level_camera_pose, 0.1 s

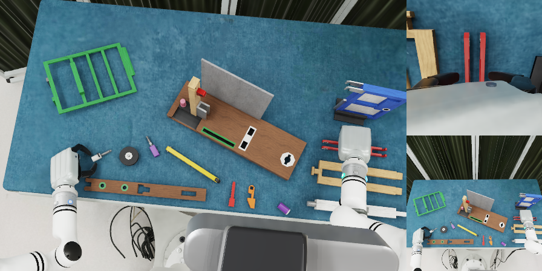R 407 1096 203, 0 100 0, 14 0 99, 37, tips -9 72 133, -8 131 139, -15 90 84, -33 89 79, -52 94 76. L -326 1102 165, 51 80 31, -48 -4 88, 25, tips -7 69 135, -5 117 142, 6 84 87, 23 85 82, 42 91 79. Camera 1118, 0 98 21, 100 0 0
R602774301500600500514500599037t500500500i500500500m500500500r500500500l500500500 L419775291551580531452496588025t500500500i500500500m500500500r500500500l500500500

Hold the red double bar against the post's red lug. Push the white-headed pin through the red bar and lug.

R602776301500600500514500599042 L419777292551580531452496588030
